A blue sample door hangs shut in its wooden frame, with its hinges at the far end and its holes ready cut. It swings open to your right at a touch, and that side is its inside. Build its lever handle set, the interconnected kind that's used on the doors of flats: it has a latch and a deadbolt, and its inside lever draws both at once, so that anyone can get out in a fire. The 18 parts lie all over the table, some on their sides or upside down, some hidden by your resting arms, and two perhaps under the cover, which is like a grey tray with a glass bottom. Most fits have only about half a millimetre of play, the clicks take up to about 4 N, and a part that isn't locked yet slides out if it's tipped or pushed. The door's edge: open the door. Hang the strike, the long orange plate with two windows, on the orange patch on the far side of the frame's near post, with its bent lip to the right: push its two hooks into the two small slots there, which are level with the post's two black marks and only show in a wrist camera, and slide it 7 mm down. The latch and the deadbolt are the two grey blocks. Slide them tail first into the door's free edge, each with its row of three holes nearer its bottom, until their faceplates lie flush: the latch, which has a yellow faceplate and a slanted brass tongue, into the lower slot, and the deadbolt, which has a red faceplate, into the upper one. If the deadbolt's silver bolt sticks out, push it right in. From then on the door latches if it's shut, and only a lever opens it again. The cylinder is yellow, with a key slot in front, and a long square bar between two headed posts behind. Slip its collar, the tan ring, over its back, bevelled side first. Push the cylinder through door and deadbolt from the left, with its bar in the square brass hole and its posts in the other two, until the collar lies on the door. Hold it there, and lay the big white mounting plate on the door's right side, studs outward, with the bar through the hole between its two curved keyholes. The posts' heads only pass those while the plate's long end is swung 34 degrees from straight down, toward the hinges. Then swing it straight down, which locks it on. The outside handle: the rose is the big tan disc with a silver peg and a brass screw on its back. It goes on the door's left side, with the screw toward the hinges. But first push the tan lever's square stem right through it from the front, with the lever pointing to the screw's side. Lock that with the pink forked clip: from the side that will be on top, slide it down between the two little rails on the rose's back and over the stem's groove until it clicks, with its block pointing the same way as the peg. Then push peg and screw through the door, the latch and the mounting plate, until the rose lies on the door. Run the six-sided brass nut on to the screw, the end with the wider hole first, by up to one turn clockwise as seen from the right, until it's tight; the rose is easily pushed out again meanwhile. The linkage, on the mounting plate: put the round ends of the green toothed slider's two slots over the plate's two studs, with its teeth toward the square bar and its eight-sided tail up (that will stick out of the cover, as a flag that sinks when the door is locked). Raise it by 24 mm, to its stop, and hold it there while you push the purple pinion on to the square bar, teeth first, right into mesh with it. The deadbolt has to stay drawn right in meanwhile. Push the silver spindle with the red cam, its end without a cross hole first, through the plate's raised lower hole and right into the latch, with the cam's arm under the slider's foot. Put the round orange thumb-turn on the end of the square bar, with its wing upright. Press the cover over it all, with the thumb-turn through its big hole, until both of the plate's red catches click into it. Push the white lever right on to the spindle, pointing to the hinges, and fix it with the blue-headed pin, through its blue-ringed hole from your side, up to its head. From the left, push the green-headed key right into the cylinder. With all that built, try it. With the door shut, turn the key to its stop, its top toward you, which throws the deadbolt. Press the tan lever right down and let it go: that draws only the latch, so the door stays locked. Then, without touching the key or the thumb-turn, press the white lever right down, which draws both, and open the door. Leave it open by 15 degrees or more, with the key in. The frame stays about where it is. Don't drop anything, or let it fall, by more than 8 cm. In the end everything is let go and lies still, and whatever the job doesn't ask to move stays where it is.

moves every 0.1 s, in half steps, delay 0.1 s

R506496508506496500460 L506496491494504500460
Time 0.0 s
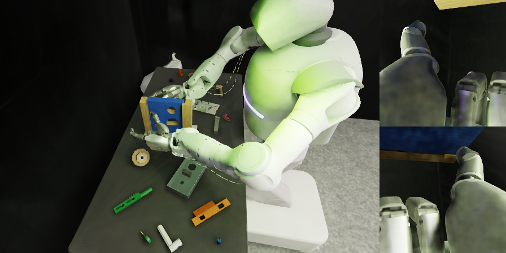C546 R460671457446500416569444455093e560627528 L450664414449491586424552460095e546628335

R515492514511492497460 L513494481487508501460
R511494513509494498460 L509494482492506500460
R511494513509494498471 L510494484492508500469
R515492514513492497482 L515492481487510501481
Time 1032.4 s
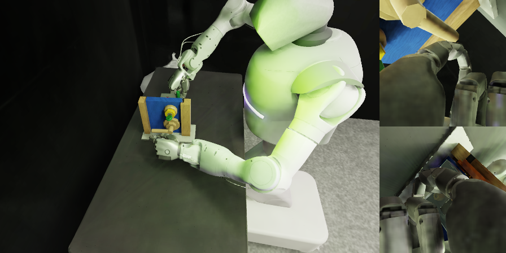C546 R485685473516591461599484502000e556594534 L460687416452537580414497449000e559646340

R498506499
R500504500498504499500
R499502496
R500502494
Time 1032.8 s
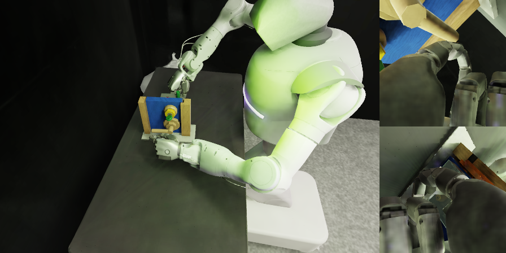C546 R485686472515590460599483499000e555595534 L460687416452537580414496449000e559646340

R500502494
R500504494501502498500
R498504493 Le507508504
R500502494 Le509508504
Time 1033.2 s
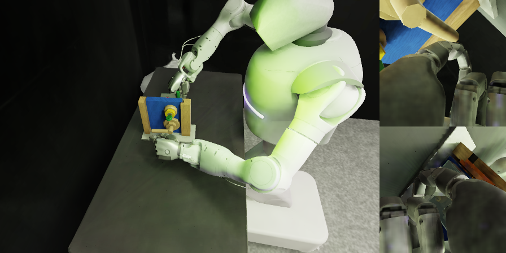C546 R485687471515590460598483498000e555596533 L460687416452537580414496449000e559646340

R500502494
R498502493500502500500
R499502496
hold
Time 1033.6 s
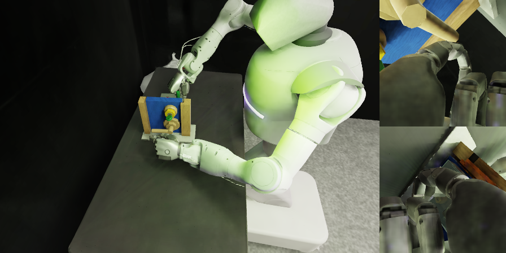C546 R484687470515590460598482498000e554596533 L460687416452537580414496449000e560647340

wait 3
R499500498
R498500493
R498500491
R498500491
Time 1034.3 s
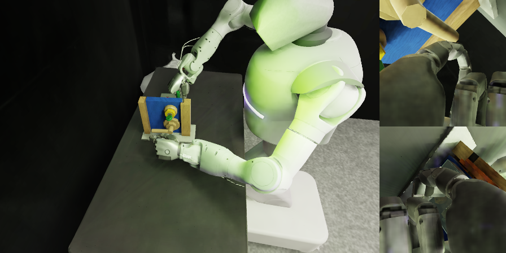C546 R484687469515590460598482498000e554596532 L460687416452537580414496449000e560647340

R498500493
R498500493
R498500493
R500498494
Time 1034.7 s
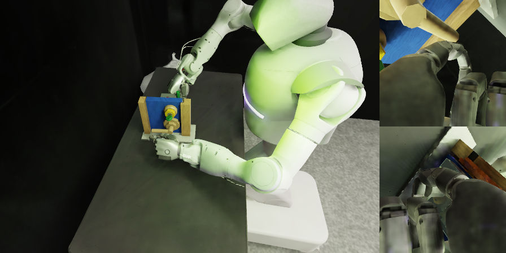C546 R484688467515590460598482498000e553596532 L460687416452537580414496449000e560647340

R500498494
R500500494
R498500493
R498500491
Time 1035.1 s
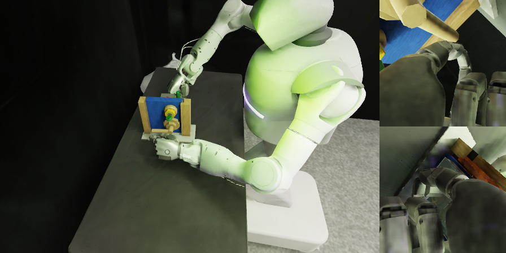C546 R484688466515590460598482498000e552596531 L460687416452537580414496449000e560647340

R499500496
hold
hold
hold
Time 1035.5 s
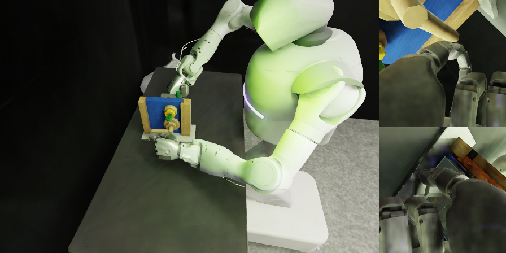C546 R484688466515590460598482497000e552596531 L460687416452537580414496449000e560647340

hold
R501498511
R500498523
R499498520
R492490506
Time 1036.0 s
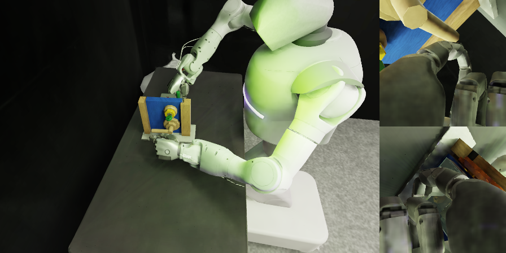C546 R484687468515590460598482497000e553596532 L460687416452537580414496449000e560647340

R484484498
R479480494
R483484495499502502500
R481484495
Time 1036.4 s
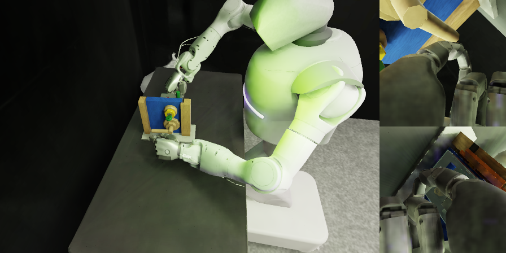C546 R481684468515590460598483497000e552595531 L460687416452537580414496449000e560647340

R479484494
R477484492
R477486492
R483488493
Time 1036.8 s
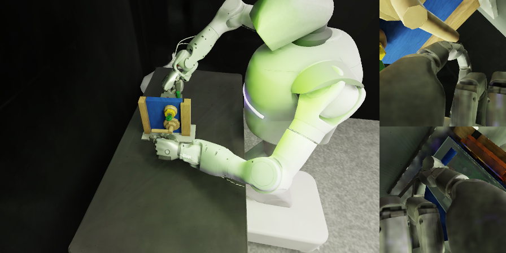C546 R476681467514590459599483496000e550595529 L460687416452537580414496449000e560647340

R481492495
R476496496
R475498493
R477498494
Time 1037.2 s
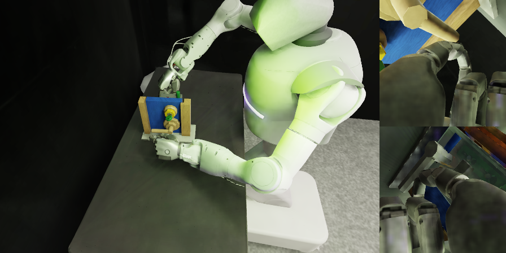C546 R472680466514590459599483496000e548595527 L460687416452537580414496449000e560647340

R477498494
R475500493
R475502493
R481502495
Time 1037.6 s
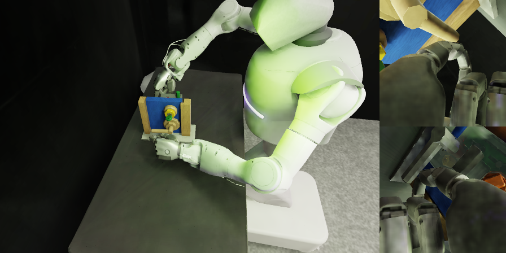C546 R466680465514590459599483496000e545596523 L460687416452537580414496449000e560647340

R487506486
R489510479
R494508482
R493514494
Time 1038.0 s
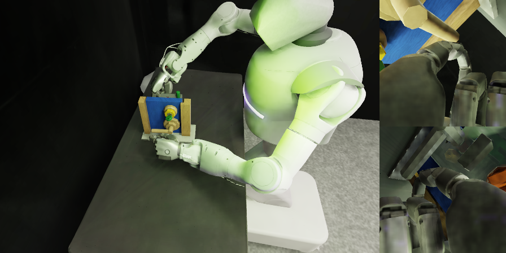C546 R463681462514590459599483497000e543598519 L460687416452537580414496449000e560647340

R490522499
R494516498
R494516498
R490522499
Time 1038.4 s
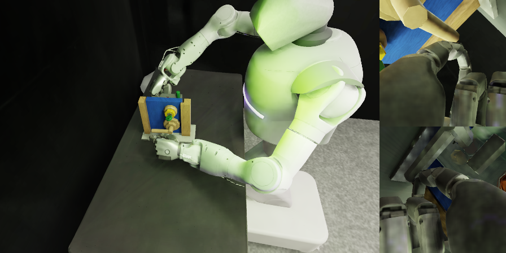C546 R462684462514590459599483496000e541600517 L460687416452537580414496449000e560647340

R492518498
R494518498
R494522498
R497522497
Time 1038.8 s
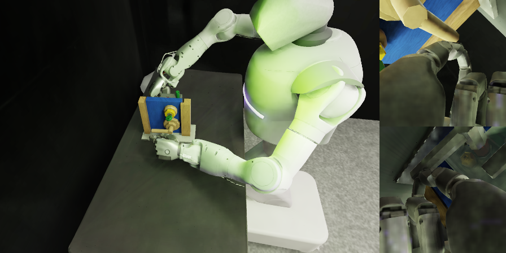C546 R460689462514590459599483496000e540603514 L460687416452537580414496449000e560647340

R499520498
R501520498
R501518498
R500516500
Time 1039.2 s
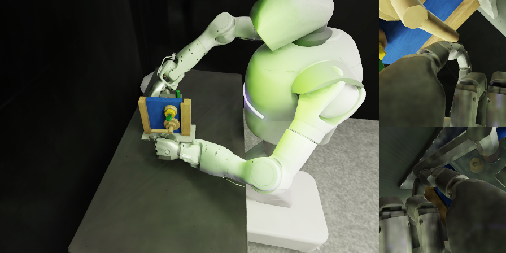C546 R459693461514590459599483496000e539606512 L460687416452537580414496449000e560647340

R502512501
R504510499
R504512499
R504514499
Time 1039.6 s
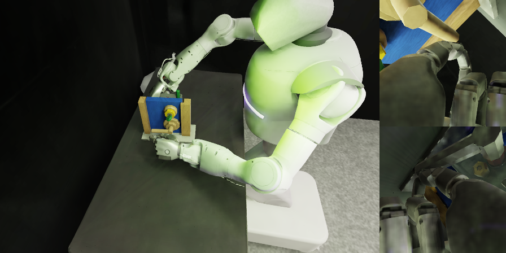C546 R460695461514590459599483496000e539608511 L460687416452537580414496449000e560647340

R504512499
R504510499
R504508501
R502506501
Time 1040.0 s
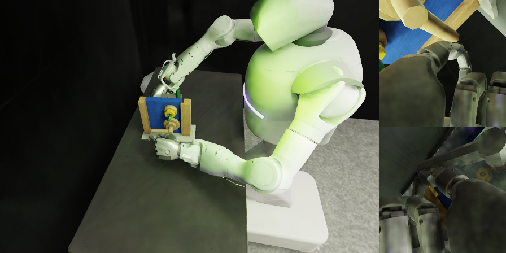C546 R460697461514590459599483496000e539609511 L460687416452537580414496449000e560647340

R502506501
R504508499
R504508499
R504508499
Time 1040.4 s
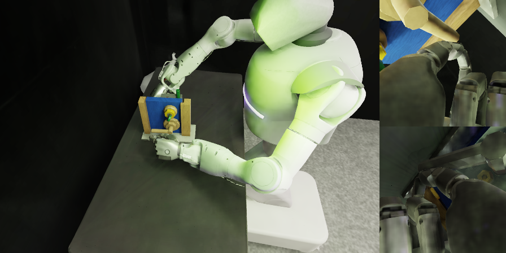C546 R461698461514590459599483496000e539610511 L460687416452537580414496449000e560647340

R506510500
R504508499
R504508499
R506510500
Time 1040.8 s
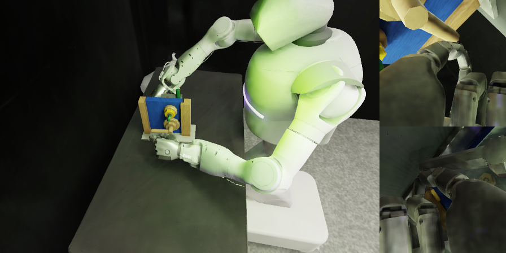C546 R461699461513590459599484496000e539610510 L460687416452537580414496449000e560647340

R506512500
R504508499
R502504499
hold
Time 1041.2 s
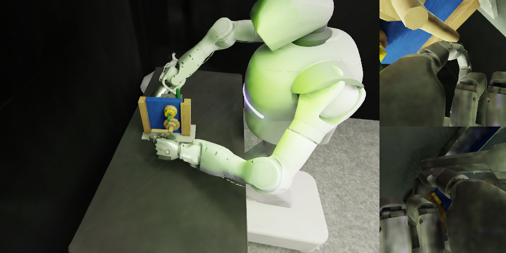C546 R461700461513590459599484496000e540611510 L460687416452537580414496449000e560647340

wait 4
R502504499
R502504499
R502504501
R502504501
R502504499
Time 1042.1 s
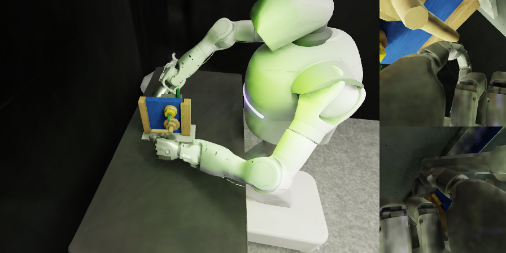C546 R461701461514590459599484496000e540611510 L460687416452537580414496449000e560647340

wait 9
R502504501
R504506499
R504506499
R504506499
R504506499
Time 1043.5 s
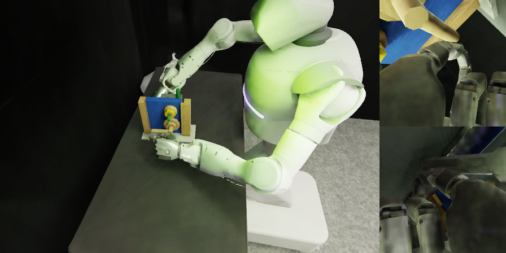C546 R461701461513590459599484496000e540611510 L460687416452537580414496449000e560647340

R504506499
R504504499
R504504499
R504504499
R504504499
R504504499
R504504499
R504504499
R504504499
R504504499
R504504499
R504504499
R504502499 L500500508502500501500
R504502499 L500500515
R504502499 L499500512
R504502499 L499502510502500501500
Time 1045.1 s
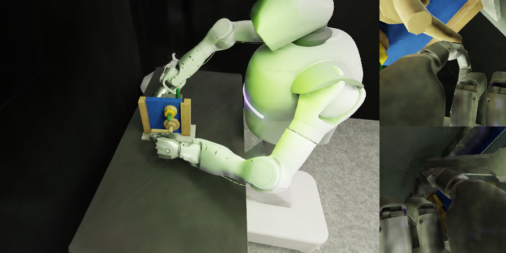C546 R461701461513590459599484496000e540612510 L460687418452536580414497450000e560647341

R504502499 L499500512
R504502499 L499500512501502502500
R502502499 L500500508
R502502499501496498500 L504498507
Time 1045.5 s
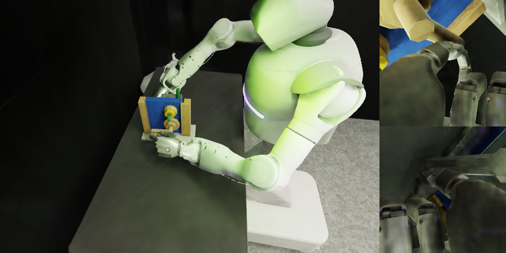C546 R462701461513590459599484496000e540612510 L460687420452535580414496450000e559648343

R500502500501494498500 L507498506
R499502502500492500500 L510500509
L507500506
R500504500499494498500 L507500506
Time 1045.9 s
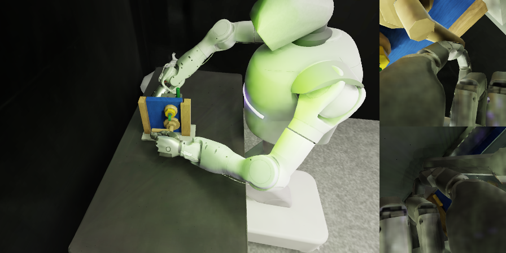C546 R461701462514590460599484499000e539612509 L460687420451535580414496450000e560648343

R500504500499494498500 L509500506
R500502500500494500500 L509500506
R500502500500494500500 L509500506
R500502500501494498500 L509500506
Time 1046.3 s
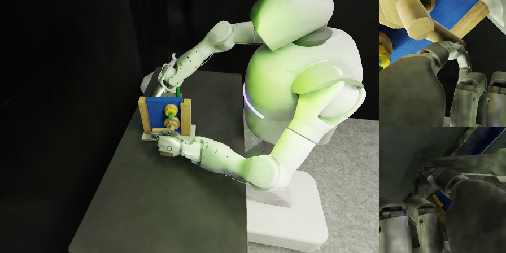C546 R460701462516590460599484504000e539613507 L462687421452535580414496450000e560648343

R500502500501492498500 L509500506e512508503
R500502500501492498500 L509500506e512510503
L509502506
R500502500500494500500 L509500506
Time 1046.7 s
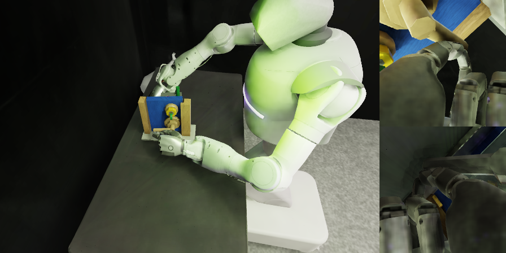C546 R460701462519590461598483508000e538615504 L463687422452535580414496450000e562649343

R498502499500492500500 L509500506
L505500505
R500502500 L505500503
R500502500500496500500 L505500503
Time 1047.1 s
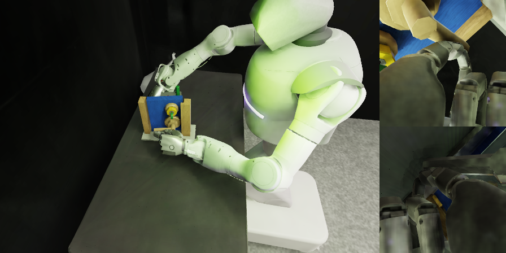C546 R459701463520590462598483511000e538616502 L464687422452535581414496450000e562649343

L503500503
hold
hold
hold
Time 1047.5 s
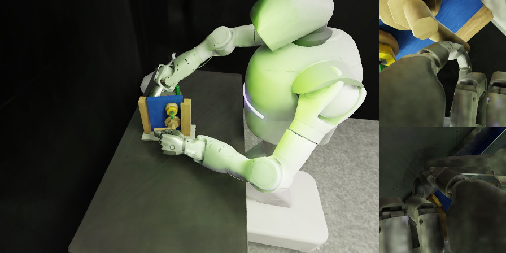C546 R459701463520590462598483513000e538616501 L465686423452535581414496450000e562649343

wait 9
R498500501 L505500505
R495498503 L508500510
R494488500 L506500508
R490480497 L507500506
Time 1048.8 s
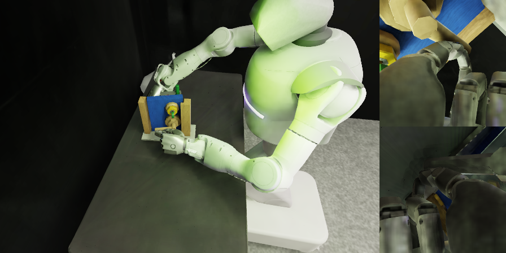C546 R458701463520590463598483513000e537617500 L466687424452535581413496450000e562650343

R488474497 L507500506
R488472499 L505500503
R489474501 L504498501
R491472502 L502498501
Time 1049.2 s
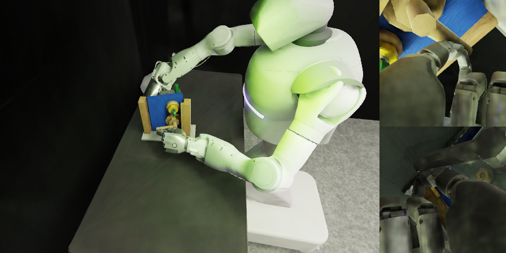C546 R457697463521590463598483514000e537615500 L467687425453535581413496451000e563650343

R493470502 L502500501e511510505
R495472505 Le513510506
R498472506 L504500501
R501470504 L503500503
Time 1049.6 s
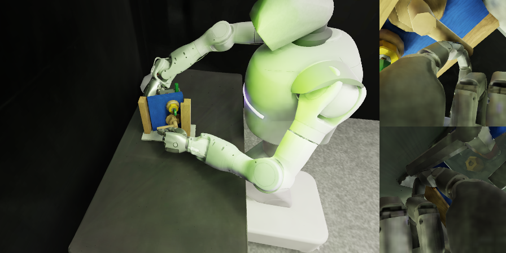C546 R456692463521590462598483514000e536611502 L468687426453535581413496451000e564651343

R498472506 L503500503
R500472508e508490525 L502500501
R501470511e509490527 L504500501
R503472513 L504498501
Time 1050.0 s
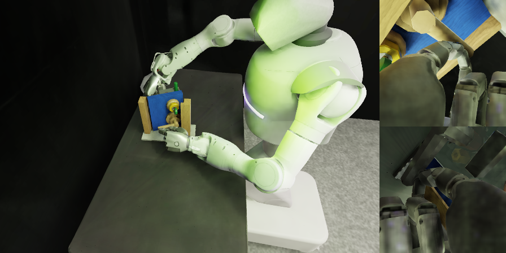C546 R457686464521590462597483514000e538607508 L469687427453535581413496451000e565651344

R499476518 L503498503
R498480524 L501500502e513510507
R497484526 L501500502e514512508
R501486527 L503502503
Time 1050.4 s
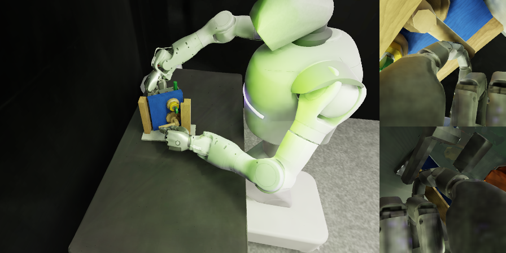C546 R457682467521590462598483514000e539604512 L471686428453535581413496451000e566652344

R505488528 L502500501
R507488529 L500500500
R507490527 L502500501
R506490524
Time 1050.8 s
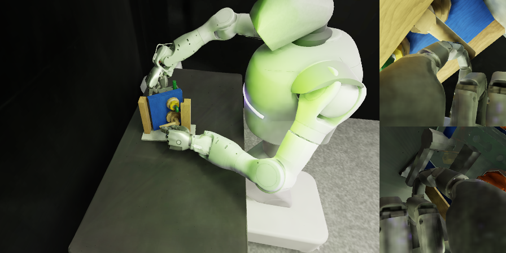C546 R459680473521590462598483514000e541602516 L472686429453535581413496451000e567653345

R506490524 L501500498
R508488525 L499500498
R510486525e518500527 L498500499e511508505
R510486525e519500528 L500498500e513508507
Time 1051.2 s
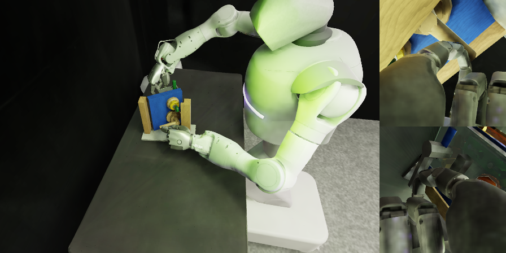C546 R461678477521590462598482514000e543600519 L472687430453535581413496451000e567653345

R512490526
R510488523 L499500498
R508488523 L499500498
R507490520 L499500498
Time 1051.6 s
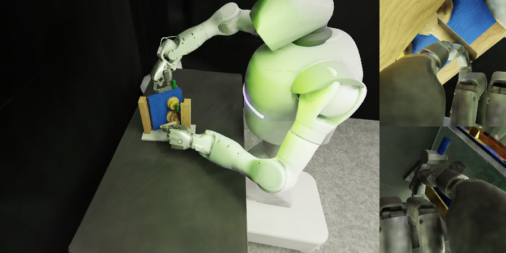C546 R464676482521590462598483514000e546599524 L473686430453535581413496451000e568654346

R508490519 L500500500
R506490516
R506492516
R505492514
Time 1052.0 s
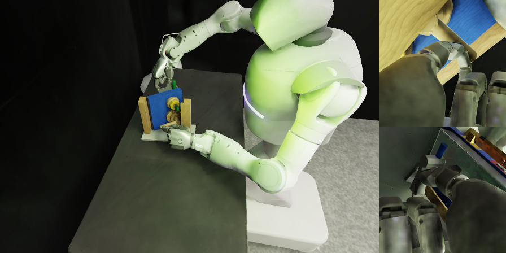C546 R466675485521590462598483514000e549598527 L473686430453535581413496451000e569655346

R503492513
R503492511 L500500500e511508505
R503494511 Le511508507
R503494511e510508511
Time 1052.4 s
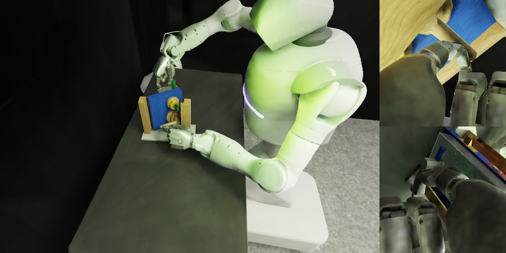C546 R467674487521590462598483514000e550597529 L473686430452535581413496450000e569655346

R502494509e508510508
R502496507
R500496506
R500496508
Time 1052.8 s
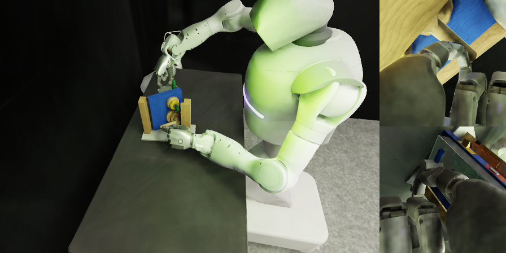C546 R468673488521590462598483514000e552598530 L473687430452535581413496450000e570655347

R502494509
R502494509
R500494508
R500494506 L502500501
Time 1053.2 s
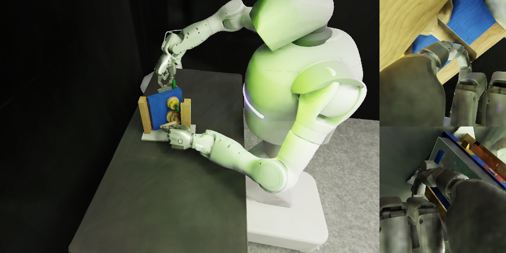C546 R469672490521590462598483513000e552598531 L473687430452535581413496450000e570655347

R502496507
R502496509
R502494509
R500494508
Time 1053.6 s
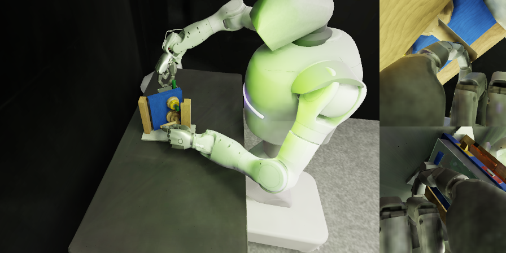C546 R470672491521590462598483514000e553598532 L473686431452535581413496450000e570656347

R498496506
R499498504e503508503 Le507506504
Re503508503 Le507506504
hold
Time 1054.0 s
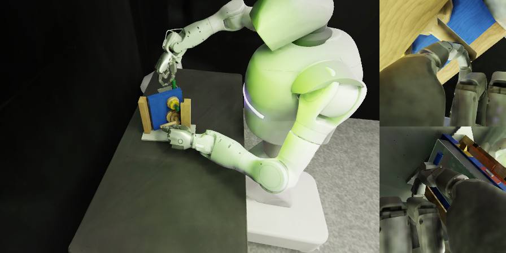C546 R470671491521590462598483514000e554598533 L473687430452535581413496450000e571656347

hold
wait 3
L504496491
L511490482
L509494482
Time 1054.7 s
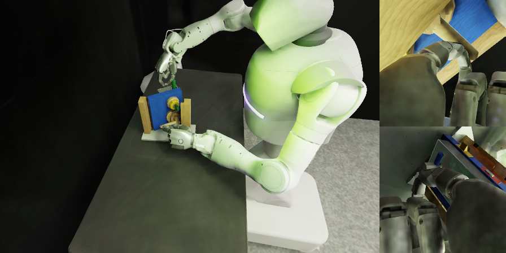C546 R470671492521590462598483513000e554598533 L474686430452534581413496451000e571656346

L506494479
L507492475
L507492473
L507492473
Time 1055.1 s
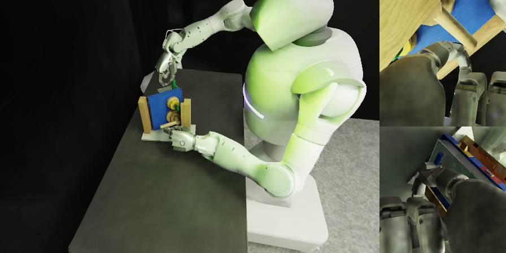C546 R470671492521590462598483513000e554598533 L475684426452534581413496450000e573655342

L503496480
L502496484
L505494483
L505494481
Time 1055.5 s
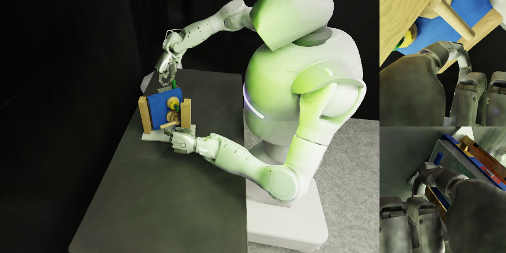C546 R470671492521590462598483513000e554598533 L476682421452534581413496450000e575653338

L505494483
L502496484
L502496484
L504496486
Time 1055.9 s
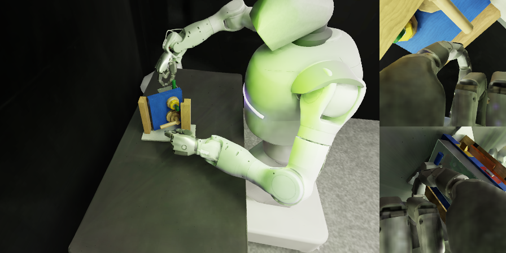C546 R470671492521590462598483513000e554598533 L477681418452534581413496450000e576652335

L503498488
L503498490
L502498492
L502498492
